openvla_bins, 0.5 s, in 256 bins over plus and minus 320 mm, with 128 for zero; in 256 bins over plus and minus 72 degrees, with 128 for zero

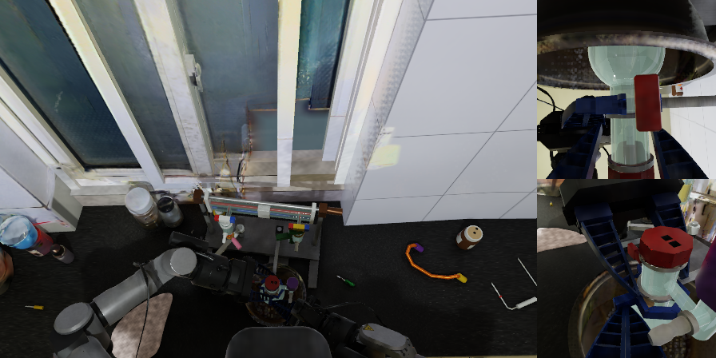R 21 346 1194, -80 -23 56, 50 -78 38, 0. L 12 294 1181, 87 32 38, 13 -89 45, 47. Camera 1316, -2 -45 -89

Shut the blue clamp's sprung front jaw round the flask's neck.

128 128 128 128 128 128 0 116 124 123 128 128 128 121
